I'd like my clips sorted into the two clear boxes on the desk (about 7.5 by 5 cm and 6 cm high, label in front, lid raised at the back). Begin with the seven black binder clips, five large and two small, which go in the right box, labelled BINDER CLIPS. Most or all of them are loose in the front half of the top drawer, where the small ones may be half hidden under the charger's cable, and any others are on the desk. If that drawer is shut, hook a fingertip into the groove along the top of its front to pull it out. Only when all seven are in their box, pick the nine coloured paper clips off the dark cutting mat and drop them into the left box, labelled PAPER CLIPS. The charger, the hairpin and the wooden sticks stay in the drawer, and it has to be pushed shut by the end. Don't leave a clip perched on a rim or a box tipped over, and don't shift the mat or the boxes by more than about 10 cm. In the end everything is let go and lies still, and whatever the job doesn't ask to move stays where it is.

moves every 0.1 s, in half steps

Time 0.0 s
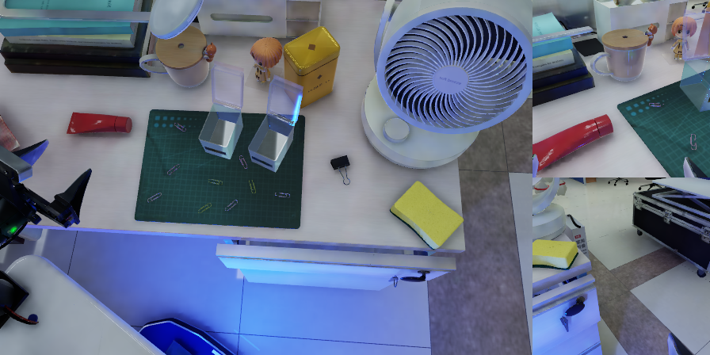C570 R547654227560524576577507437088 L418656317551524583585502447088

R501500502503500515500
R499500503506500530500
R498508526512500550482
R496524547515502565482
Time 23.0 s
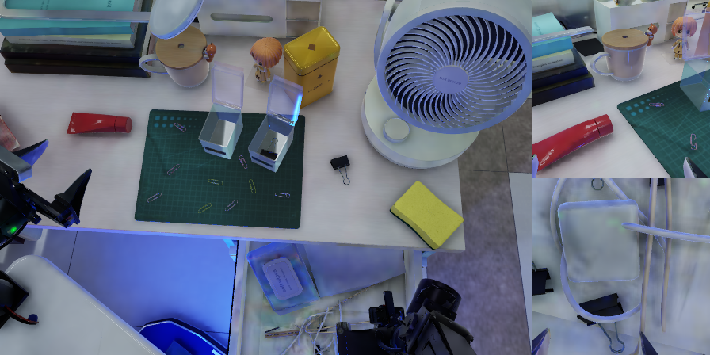C570 R543719246487599495498504600052 L418656317551524583585502447088

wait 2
R496504501501482484500
R492508503502464472500
R497518507503470476500
R510528510505488487500
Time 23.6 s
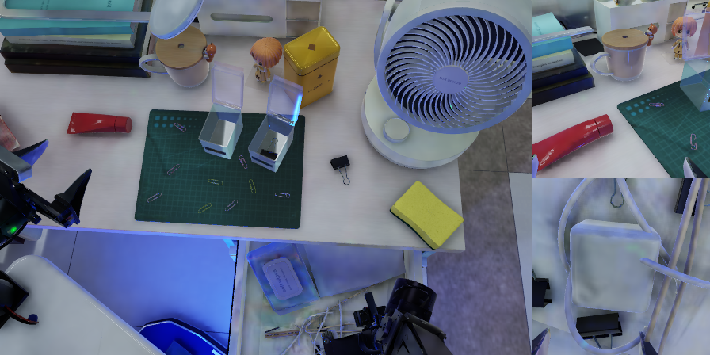C570 R541722246497600495483504598052 L418656317551524583585502447088

R513528505503498493500
R507520500
R507508503502500496460
R505504504502500496460
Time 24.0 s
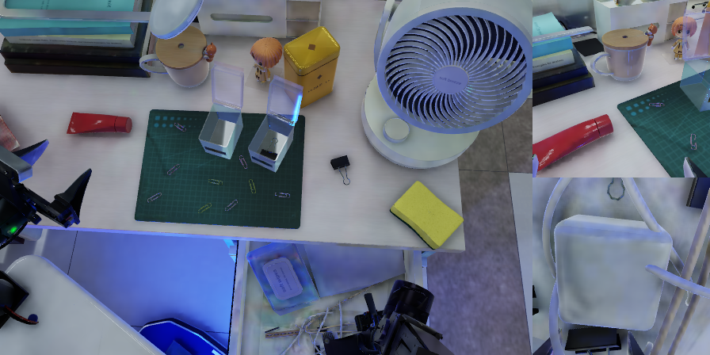C570 R542725246499600496482504598034 L418656317551524583585502447088

R504502502501500497463
R506502501501500497470
R506502501501500497470
R506502501501500497470
R503502501
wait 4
R503474501
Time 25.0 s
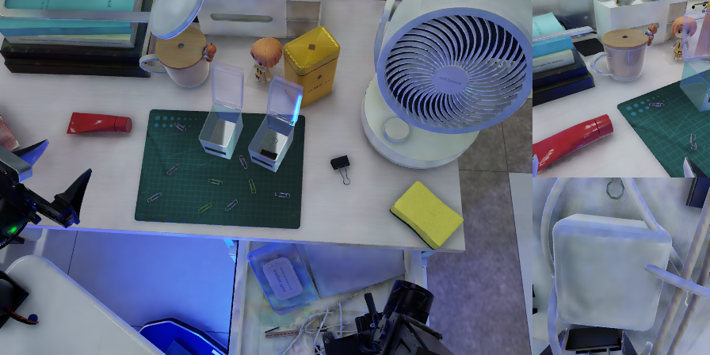C570 R542725246499600496482504598031 L418656317551524583585502447088

R503450501
R492410513500504500490
R481388522499506503490
R461384553502514503490
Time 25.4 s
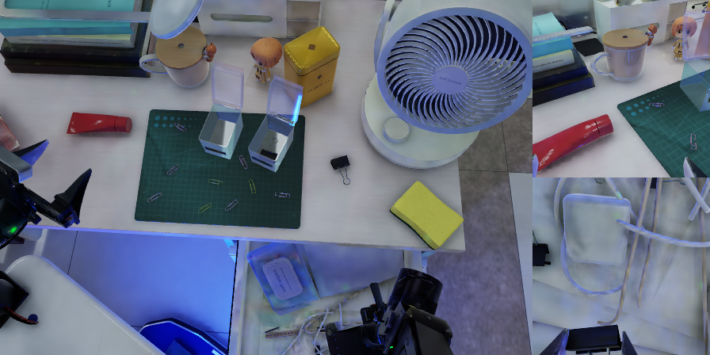C570 R542709251502600498485503599031 L418656317551524583585502447088

R444390574504522502490
R434394584504528502490
R436392580504530502490
R439394581505532504490
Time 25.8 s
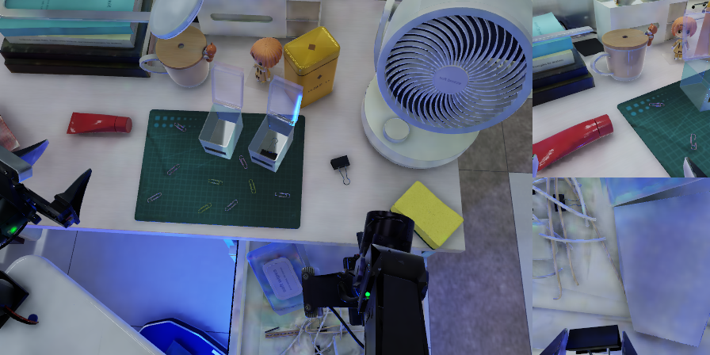C570 R532690269504600502499498600031 L418656317551524583585502447088

R439394581505534504490
R438402586509546506490
R435410586514558510490
R437424585519570514490
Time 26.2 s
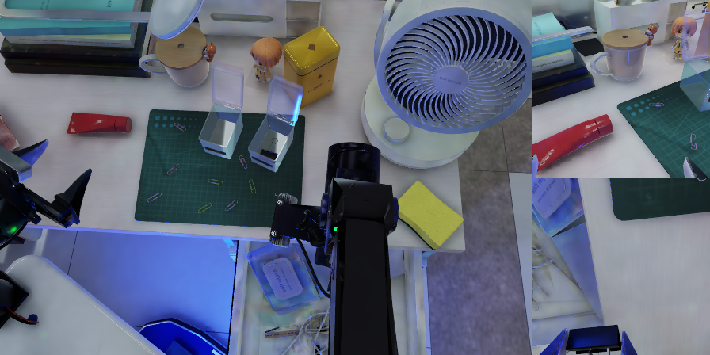C570 R521672289504599512527488595031 L418656317551524583585502447088

R438434583523576516490
R442448578525580519490
R446454573528582520490
R454460570530582519490
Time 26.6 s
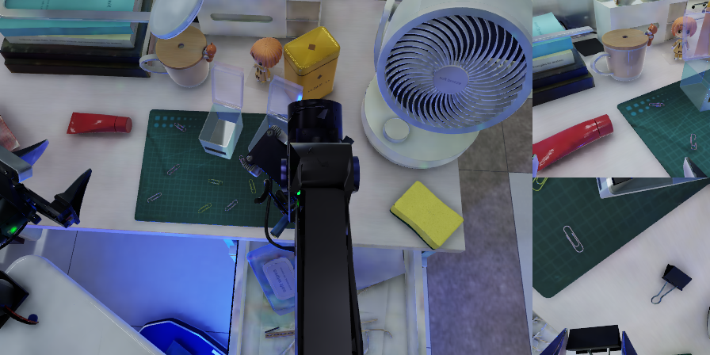C570 R511664305506596526570478568031 L418656317551524583585502447088

R456462571531580517490
R458464573532580519490
R458462573534580518490
R459462572534580518490
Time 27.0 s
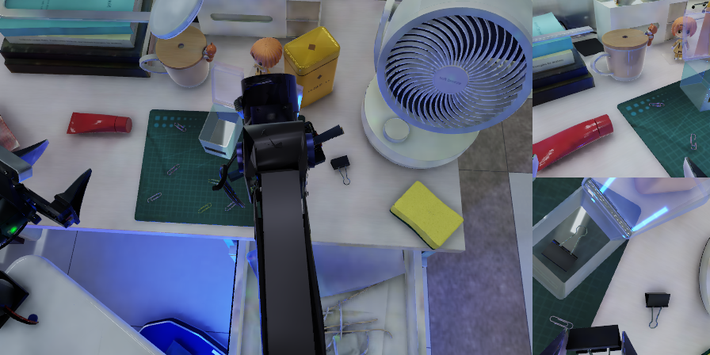C570 R503659319514590540594475522031 L418656317551524583585502447088

R460464569534580518490
R469472550533578523490
R479482534535576527490
R489484520540572531490
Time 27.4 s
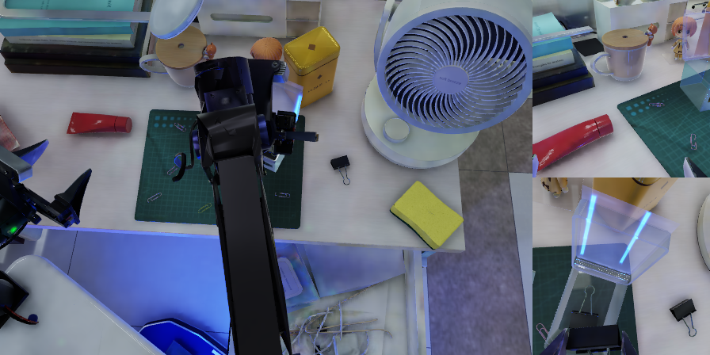C570 R497658328525584548595487472031 L418656317551524583585502447088

R497486517546570532490
R499486516542552527490
R498484518538538520490
R496502515523520513490
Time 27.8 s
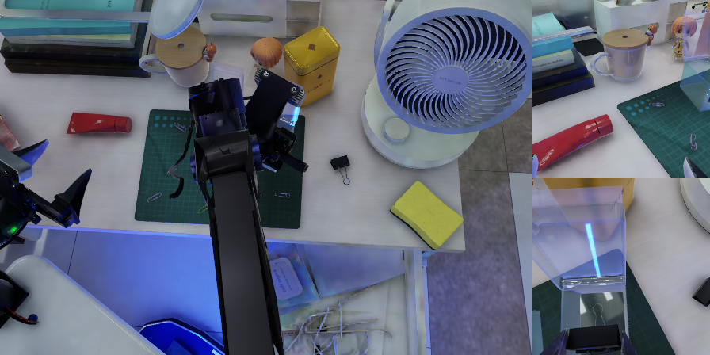C570 R498663330531578554583506444031 L418656317551524583585502447088

R497518509513508505490
R497520507509502503490
R497518507508502502490
R498498508508502502490
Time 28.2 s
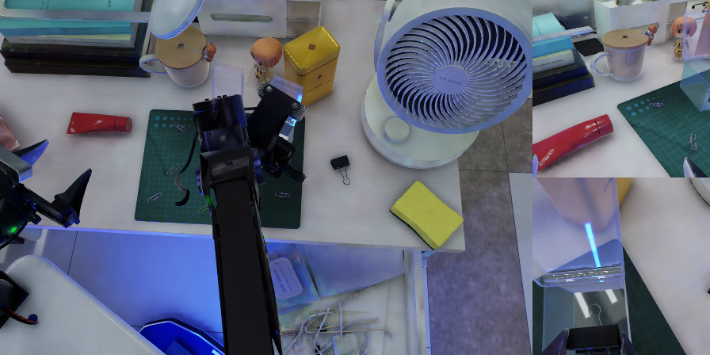C570 R498670330531577556581508442031 L418656317551524583585502447088

R498484508507502503490
R499482506
R498484504
R498484504
R498484504
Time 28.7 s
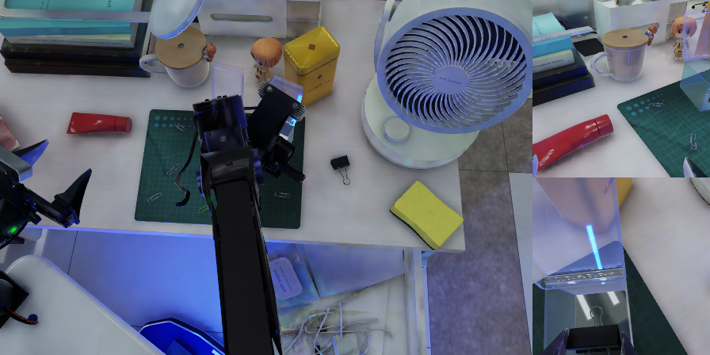C570 R498670330531577556581510442031 L418656317551524583585502447088

R498484504
R498488501
R498490501
R498492501
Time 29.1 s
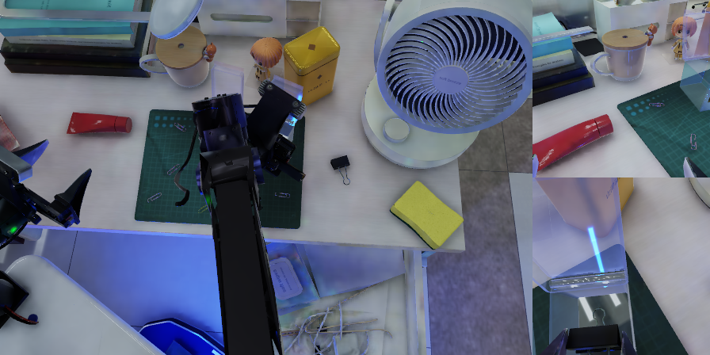C570 R498669330531576557581510442031 L418656317551524583585502447088

R500494500
R499496498
hold
hold
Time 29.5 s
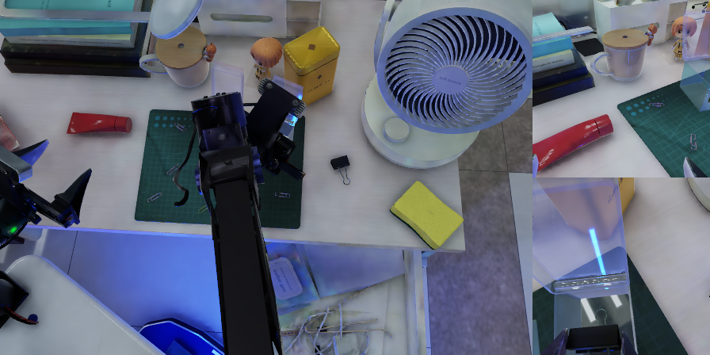C570 R498668331531576557581511442031 L418656317551524583585502447088

R500504500
R500504500
hold
R500502500500500500514
R500502500500500500508
R500502500500500500505
hold
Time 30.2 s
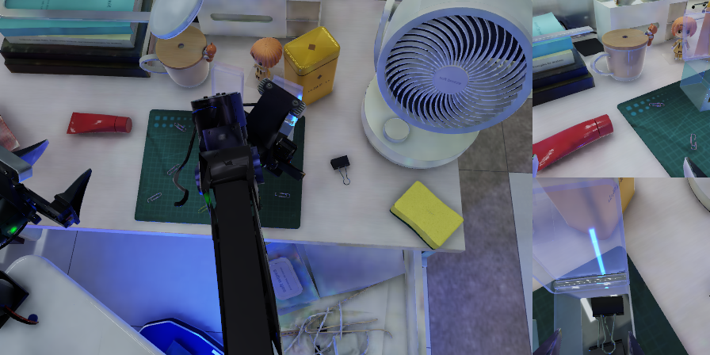C570 R498668330531576557581511442038 L418656317551524583585502447088

R499488496492488496504
R496474491486478490500
R495470489472458483500
R497474488463444477500
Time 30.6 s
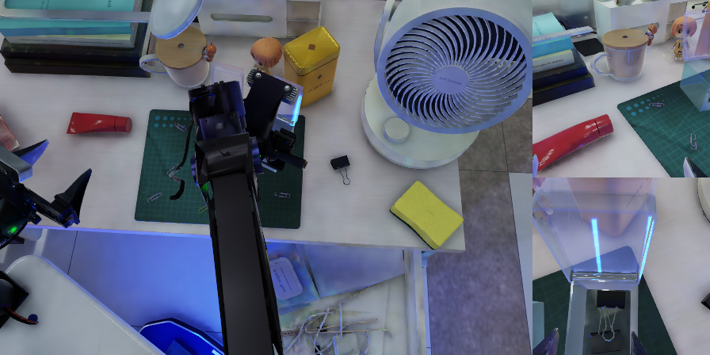C570 R496662330526580555590500457042 L418656317551524583585502447088

R505492475457434476500
R511510459454430476500
R522518436459426479500
R529518422465422485500
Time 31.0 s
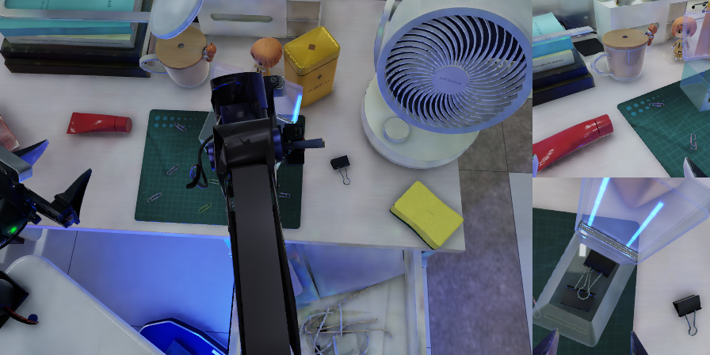C570 R499664321516590541598482501042 L418656317551524583585502447088

R537514416472422490500
R538506421478420493500
R537512416477420494506
R535516413477418494506
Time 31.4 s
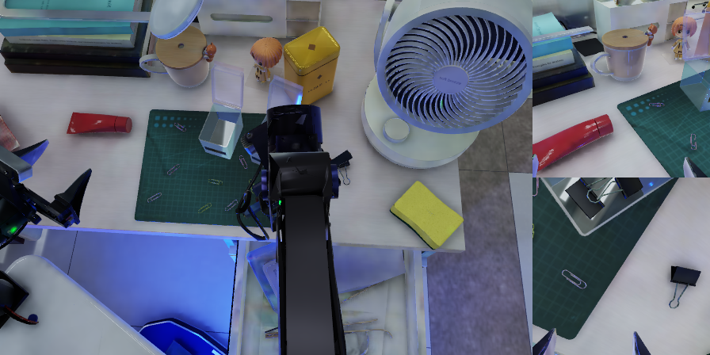C570 R508666304503596529586482549046 L418656317551524583585502447088

R537524402475418495505
R541528394473418496500
R546540386474422498500
R548550380477424499500
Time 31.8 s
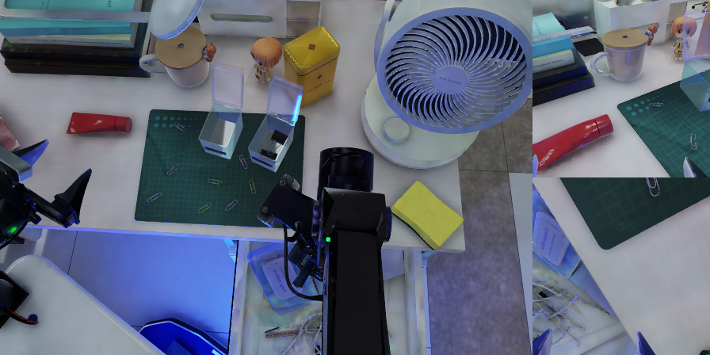C570 R517672283495599512553492585049 L418656317551524583585502447088

R547560381481434501500
R545566389487442502500
R544574397492454506500
R543580400496464508500
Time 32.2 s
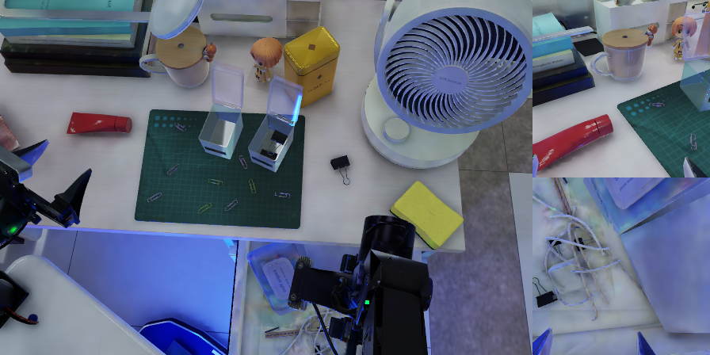C570 R527686260492600500524502597049 L418656317551524583585502447088

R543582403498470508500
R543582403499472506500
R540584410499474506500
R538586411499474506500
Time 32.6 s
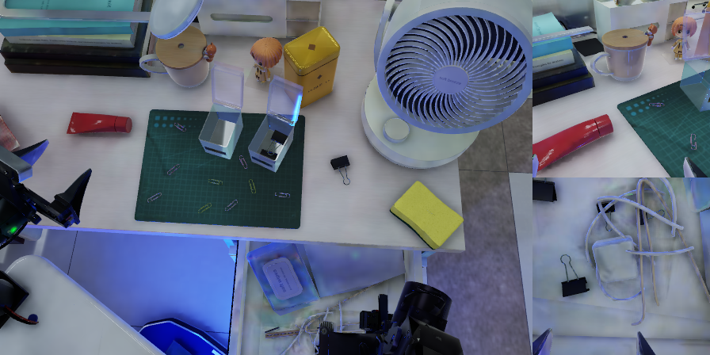C570 R536702241489599498509503599049 L418656317551524583585502447088

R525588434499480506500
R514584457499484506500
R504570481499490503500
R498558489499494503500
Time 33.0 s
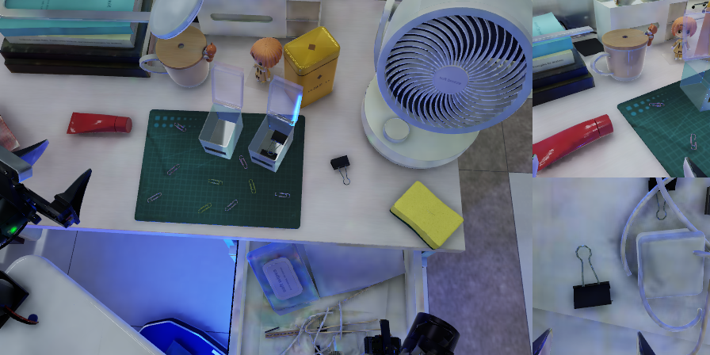C570 R539716234488599497502504600049 L418656317551524583585502447088

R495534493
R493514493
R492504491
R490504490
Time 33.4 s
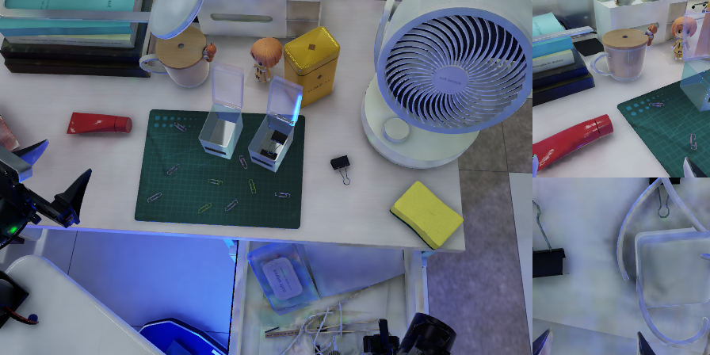C570 R540719235489599498501503600049 L418656317551524583585502447088

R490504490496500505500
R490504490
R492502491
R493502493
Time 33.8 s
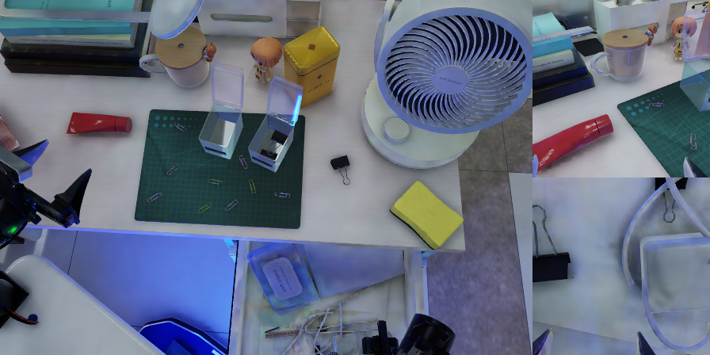C570 R539719234488599496501504600049 L418656317551524583585502447088

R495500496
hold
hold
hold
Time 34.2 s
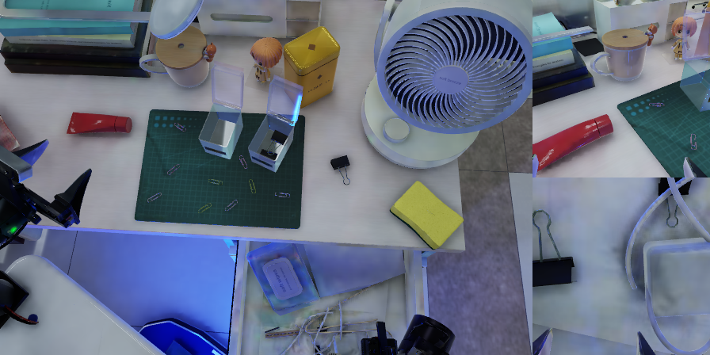C570 R539719233487599496501504600049 L418656317551524583585502447088

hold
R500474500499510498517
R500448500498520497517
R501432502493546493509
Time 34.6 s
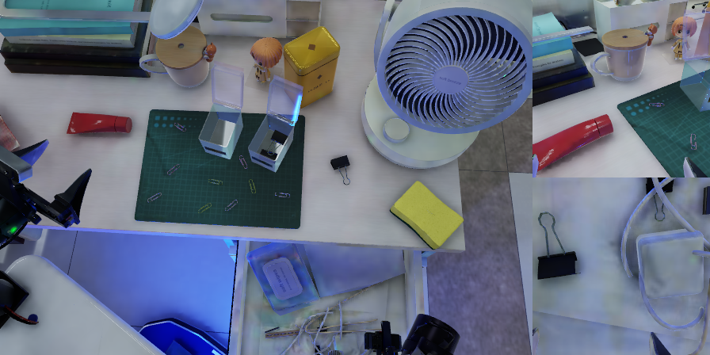C570 R539713234488599497510505599065 L418656317551524583585502447088

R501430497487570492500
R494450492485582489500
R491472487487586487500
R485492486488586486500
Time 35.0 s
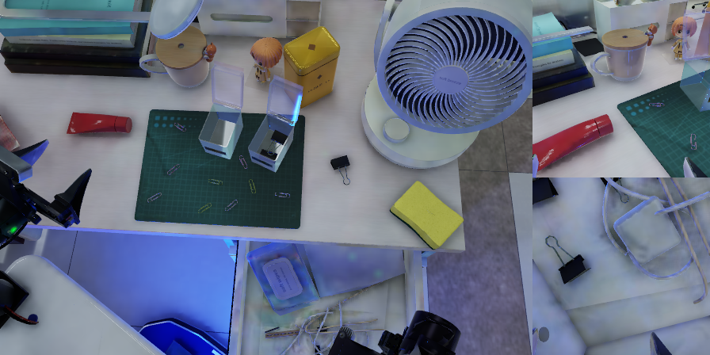C570 R537705233491599494550510586066 L418656317551524583585502447088

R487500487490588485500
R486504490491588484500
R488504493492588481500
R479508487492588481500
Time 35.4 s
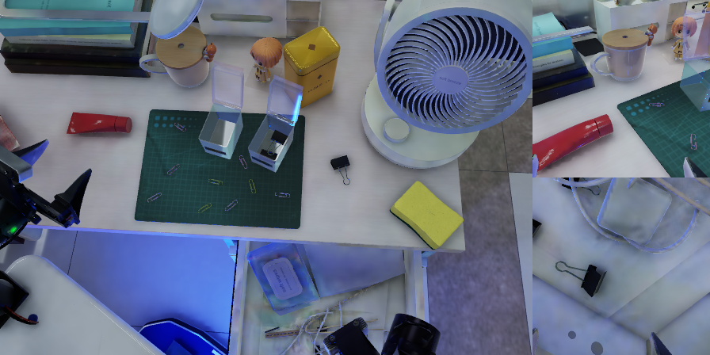C570 R534706230495599489587510547066 L418656317551524583585502447088

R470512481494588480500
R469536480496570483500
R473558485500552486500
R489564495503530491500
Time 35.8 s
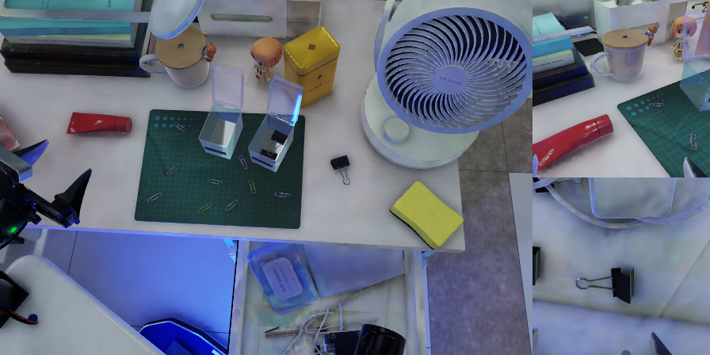C570 R526714224498599484600503504066 L418656317551524583585502447088

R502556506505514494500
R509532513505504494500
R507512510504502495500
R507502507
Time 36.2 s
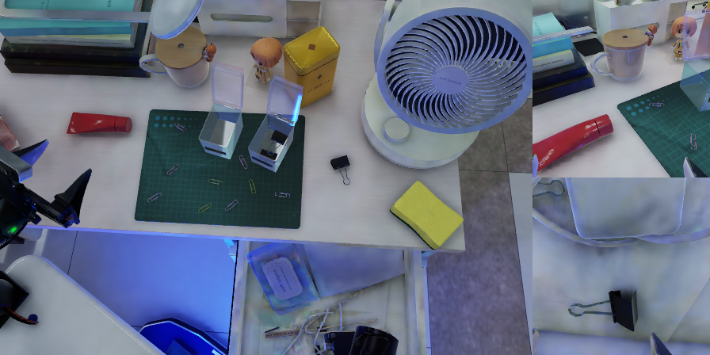C570 R526719224498599486600502500066 L418656317551524583585502447088

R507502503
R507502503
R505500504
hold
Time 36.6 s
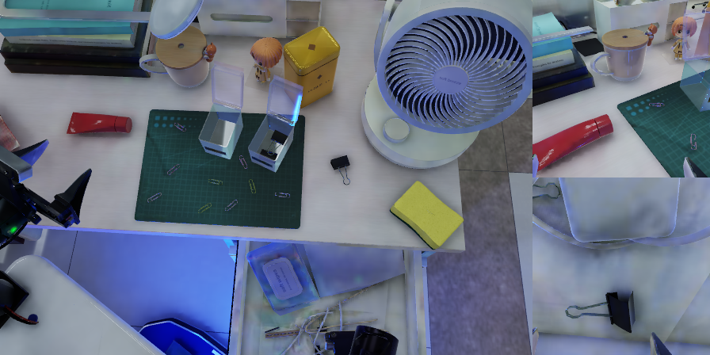C570 R527719225499599486600501500066 L418656317551524583585502447088

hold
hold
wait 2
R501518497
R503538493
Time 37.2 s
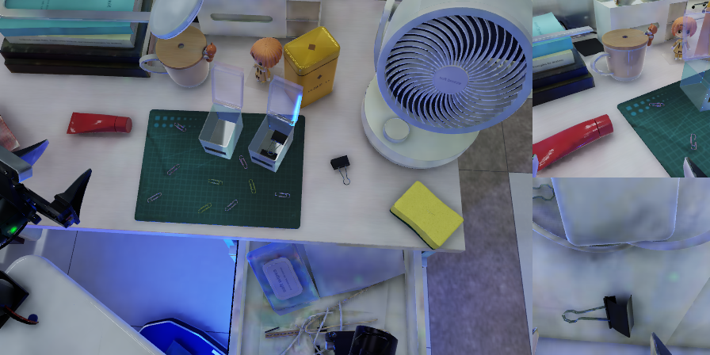C570 R527721224500599486600500500066 L418656317551524583585502447088

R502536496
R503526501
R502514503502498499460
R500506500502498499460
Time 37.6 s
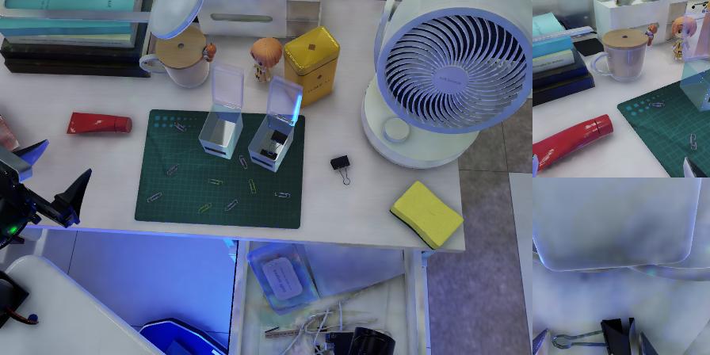C570 R527726224500599487600500499051 L418656317551524583585502447088

R499502498500498500460
R501502497500498500460
R501502497500498500460
R501502497500498500460
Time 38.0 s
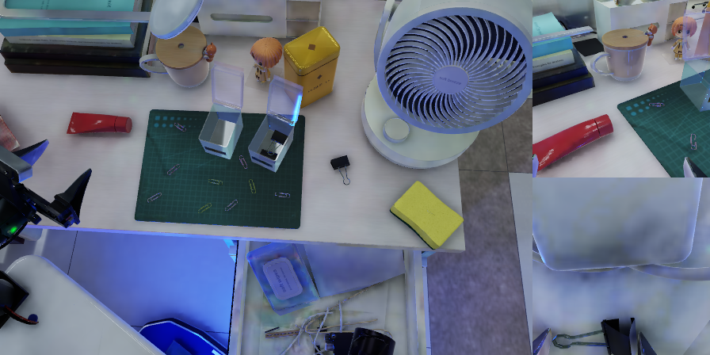C570 R527726224500599487600500499050 L418656317551524583585502447088

R500476500
R500450500
R494414516503508501490
R488394528502516503490
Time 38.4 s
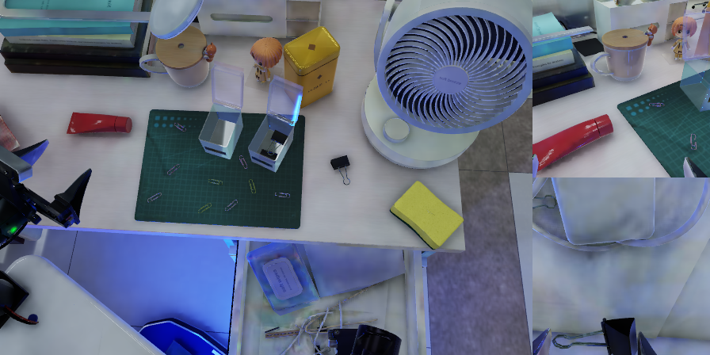C570 R528714228501600490600499497050 L418656317551524583585502447088

R472394562509536506490
R462400586514552510490
R457404600517562510490
R460404605518564509490
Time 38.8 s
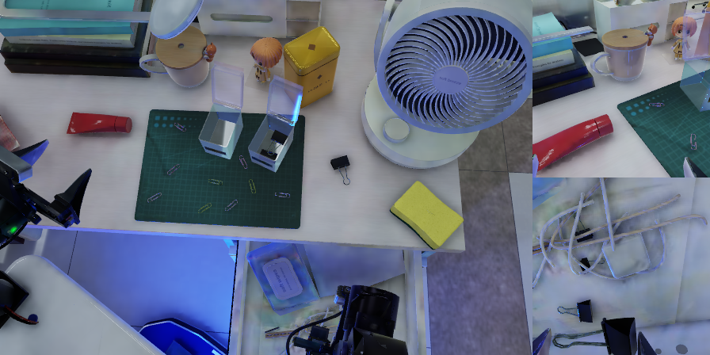C570 R522695246497600501595503468050 L418656317551524583585502447088

R459404606520566511490
R460404608520566511490
R460408612519568514490
R461414616519568516490
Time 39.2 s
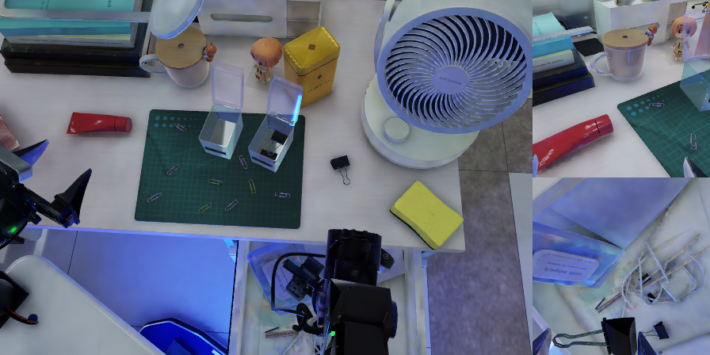C570 R516677268495598517574515435050 L418656317551524583585502447088

R459426620519570521490
R458432623520570522490
R457440629522572529490
R456444634521572531490
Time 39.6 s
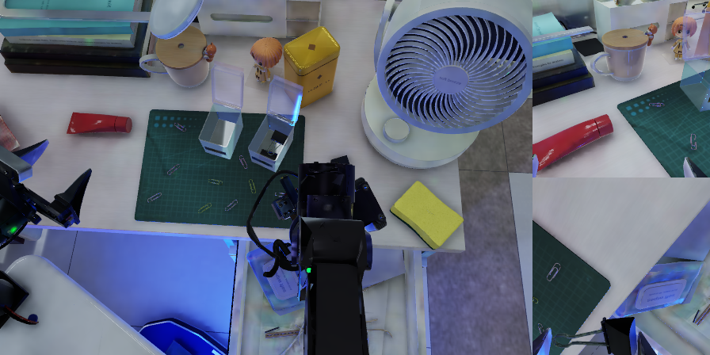C570 R508666293493594533537533413050 L418656317551524583585502447088

R457450639524572535490
R456454641525572536490
R460458639525570536490
R463458634525568534490
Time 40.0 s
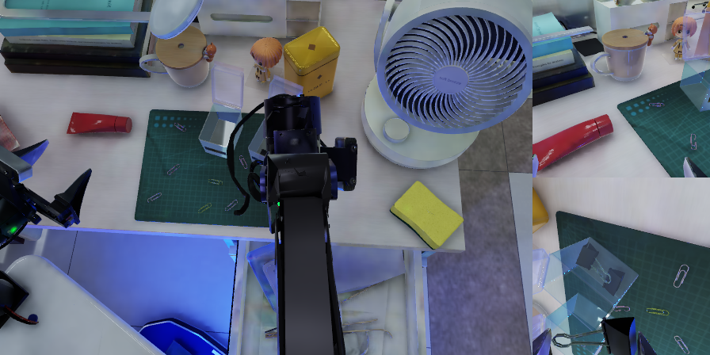C570 R500659320492587549489548413050 L418656317551524583585502447088

R475480595519548524490
R488504557512530514490
R498506528506514505490
R504494517506508501490
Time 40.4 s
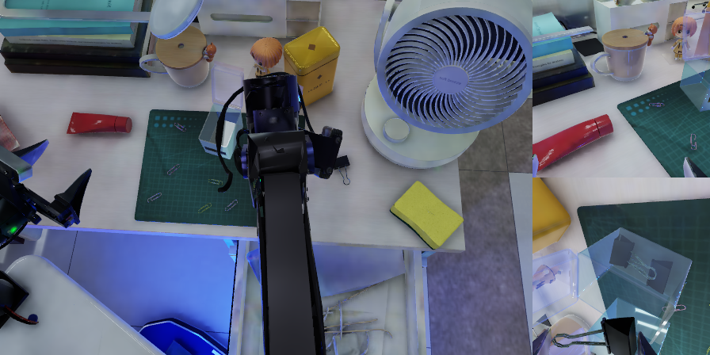C570 R496661329494584554471550419050 L418656317551524583585502447088

R503482512507502500490
R504484509
R501484509
R500486507
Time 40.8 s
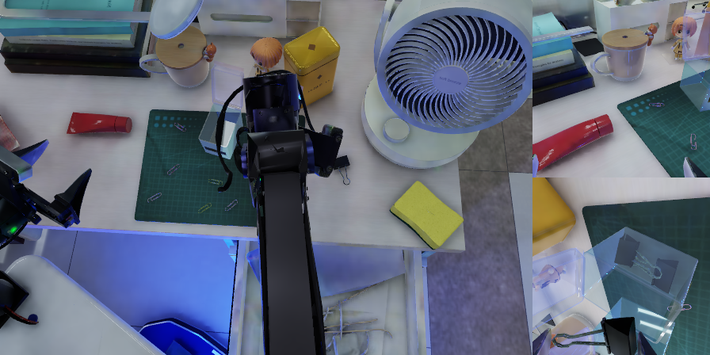C570 R496661330495584555470551419050 L418656317551524583585502447088

R501488504
R501490504
R501492502
R501492502
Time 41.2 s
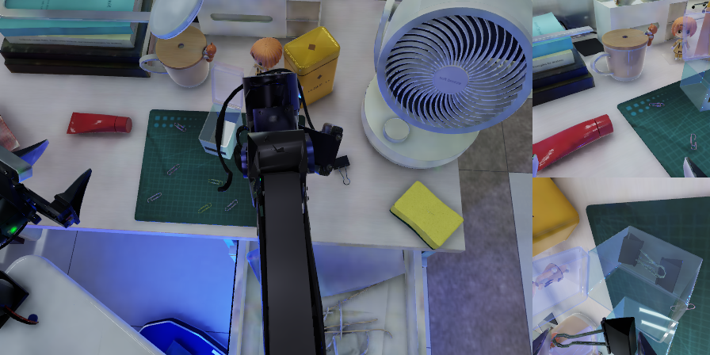C570 R496660330495583556470552420050 L418656317551524583585502447088

R501492502
R500496500
R502498499
hold
